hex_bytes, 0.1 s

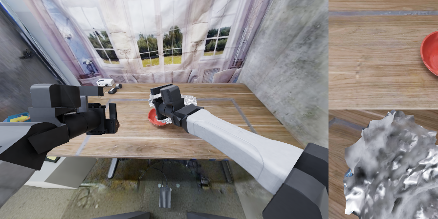R -38 408 356, -48 52 71, 85 9 51, 9. L -227 338 233, -1 65 76, 100 2 0, 74. Camera 575, -1 73 69, 100 1 0

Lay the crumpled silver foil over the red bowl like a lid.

8107B98248338047E0EF3800800800800800800011
